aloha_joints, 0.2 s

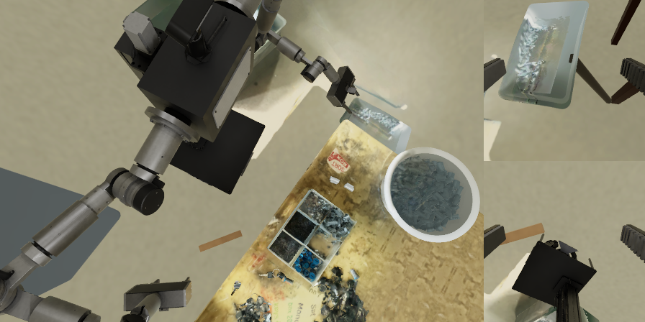R joints 108 27 -102 -106 117 90 68, 252 -596 93, 0 0 -100, -86 -51 0, 92. L joints -80 -87 103 -102 17 45 -21, 603 405 -185, 76 3 -65, 2 -100 -2, 92. Torso joints 621. Base. Head 0 28. Camera 346 -284 972, -8 16 -98, 89 45 0
[-1.400, -1.526, 1.804, -1.773, 0.299, 0.782, -0.373, 1.00, 1.886, 0.466, -1.784, -1.855, 2.033, 1.572, 1.194, 1.00, 0.621, 0.000, 0.000, 0.000, 0.000, 0.492]

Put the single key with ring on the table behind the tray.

[-1.399, -1.526, 1.804, -1.773, 0.299, 0.782, -0.373, 1.00, 1.886, 0.466, -1.784, -1.855, 2.033, 1.571, 1.194, 1.00, 0.621, 0.010, 0.002, 0.003, 0.000, 0.492]
